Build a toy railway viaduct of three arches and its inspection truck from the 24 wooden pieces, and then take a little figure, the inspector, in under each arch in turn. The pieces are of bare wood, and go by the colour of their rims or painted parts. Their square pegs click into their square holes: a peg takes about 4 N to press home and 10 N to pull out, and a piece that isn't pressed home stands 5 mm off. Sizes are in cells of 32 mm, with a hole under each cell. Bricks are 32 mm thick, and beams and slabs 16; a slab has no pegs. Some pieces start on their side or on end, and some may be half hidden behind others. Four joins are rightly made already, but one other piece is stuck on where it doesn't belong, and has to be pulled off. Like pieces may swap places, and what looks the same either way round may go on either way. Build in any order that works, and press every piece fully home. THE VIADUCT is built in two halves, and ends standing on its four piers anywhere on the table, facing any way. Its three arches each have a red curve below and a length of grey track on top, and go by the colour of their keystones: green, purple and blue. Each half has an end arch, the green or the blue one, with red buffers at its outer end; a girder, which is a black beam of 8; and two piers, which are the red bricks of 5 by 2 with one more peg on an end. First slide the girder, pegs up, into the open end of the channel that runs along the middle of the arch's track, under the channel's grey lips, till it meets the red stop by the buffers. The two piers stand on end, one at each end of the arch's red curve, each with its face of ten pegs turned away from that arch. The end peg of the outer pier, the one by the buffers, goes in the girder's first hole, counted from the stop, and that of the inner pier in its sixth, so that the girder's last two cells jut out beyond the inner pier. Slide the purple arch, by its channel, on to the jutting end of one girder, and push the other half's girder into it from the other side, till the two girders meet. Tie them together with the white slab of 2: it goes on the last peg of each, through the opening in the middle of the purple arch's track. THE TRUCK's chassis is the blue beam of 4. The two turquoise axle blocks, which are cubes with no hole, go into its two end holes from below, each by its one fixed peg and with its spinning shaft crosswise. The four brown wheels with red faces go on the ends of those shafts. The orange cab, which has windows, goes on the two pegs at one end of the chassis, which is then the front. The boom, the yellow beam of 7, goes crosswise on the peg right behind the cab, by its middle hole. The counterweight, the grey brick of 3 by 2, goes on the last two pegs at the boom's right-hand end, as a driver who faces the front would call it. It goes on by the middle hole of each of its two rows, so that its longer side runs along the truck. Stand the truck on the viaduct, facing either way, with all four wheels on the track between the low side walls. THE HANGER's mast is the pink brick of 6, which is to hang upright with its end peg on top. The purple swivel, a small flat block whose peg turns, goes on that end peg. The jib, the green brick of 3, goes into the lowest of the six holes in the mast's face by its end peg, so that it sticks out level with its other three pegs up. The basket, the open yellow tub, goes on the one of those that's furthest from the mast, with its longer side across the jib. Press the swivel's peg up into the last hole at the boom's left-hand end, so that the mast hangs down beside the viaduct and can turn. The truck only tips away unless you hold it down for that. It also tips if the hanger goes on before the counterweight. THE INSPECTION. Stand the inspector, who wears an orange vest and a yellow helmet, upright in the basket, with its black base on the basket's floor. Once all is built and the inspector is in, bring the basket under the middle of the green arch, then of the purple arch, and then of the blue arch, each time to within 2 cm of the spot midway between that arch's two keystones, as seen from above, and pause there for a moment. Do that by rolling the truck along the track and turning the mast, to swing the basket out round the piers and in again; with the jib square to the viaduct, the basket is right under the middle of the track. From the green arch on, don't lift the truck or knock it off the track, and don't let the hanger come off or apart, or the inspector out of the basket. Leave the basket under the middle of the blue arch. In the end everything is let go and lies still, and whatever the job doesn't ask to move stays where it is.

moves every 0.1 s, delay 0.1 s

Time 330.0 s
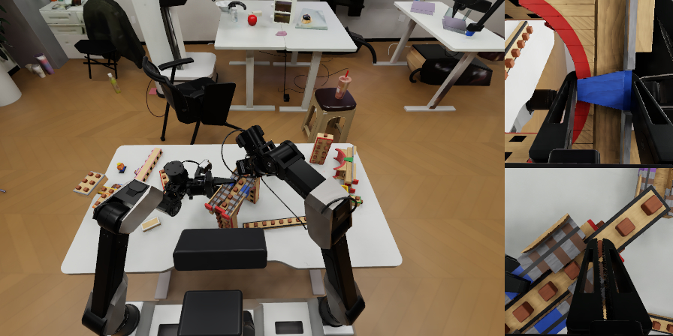C551 R501648373478576561594500534004 L489659358600500507500400499039

L500503500
hold
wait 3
R500504500
R501508500
